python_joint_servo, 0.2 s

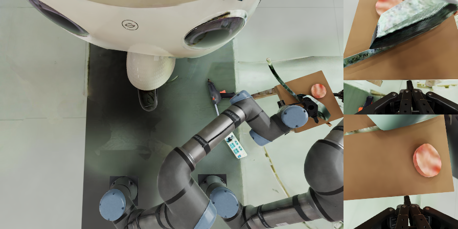R joints -140 -136 -46 -96 119 195, 493 -832 343, 28 42 -86, 86 30 42, 1. L joints -143 -136 -56 -51 81 16, 406 -571 338, 15 -46 -88, -95 -32 1, 0. Camera 299 -2 1206, 12 -2 -99, -1 -100 2
right.servo_j([-2.437, -2.380, -0.798, -1.681, 2.076, 3.404])
right.gripper.move(0.001)
left.servo_j([-2.490, -2.368, -0.980, -0.886, 1.415, 0.279])
left.gripper.move(0.000)

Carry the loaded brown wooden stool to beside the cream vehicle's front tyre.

right.servo_j([-2.436, -2.377, -0.751, -1.742, 2.079, 3.403])
right.gripper.move(0.000)
left.servo_j([-2.491, -2.353, -0.944, -0.919, 1.412, 0.279])
